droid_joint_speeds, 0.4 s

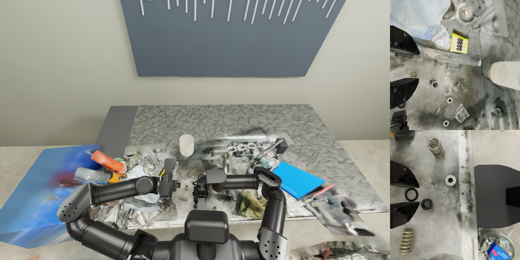R joints -89 -29 96 -117 9 -2 84, 323 -3 77, 0 0 -100, 0 100 0, 24. L joints 46 114 62 -143 166 16 72, 363 159 230, 45 -6 -89, -9 -100 2, 40. Camera -96 62 1199, 67 -3 -74, -1 -100 3

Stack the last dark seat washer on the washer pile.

[-0.02, 0.11, 0.11, 0.10, 0.02, 0.02, -0.10, 0.85, 0.00, 0.00, 0.00, 0.00, 0.00, 0.00, 0.00, 0.61]
